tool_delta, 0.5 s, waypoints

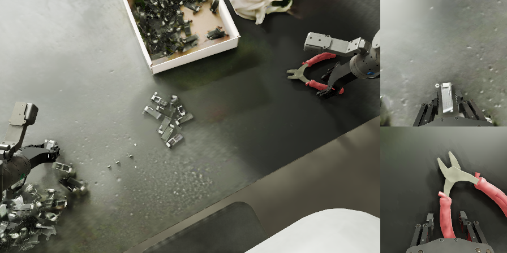R 356 867 413, -23 97 10, 38 -1 92, 43. L -357 868 240, 7 86 50, 99 0 -13, 29. Camera 885, 0 95 33, 100 0 0

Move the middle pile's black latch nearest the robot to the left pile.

R523495427500500500501 L539541451495496512501
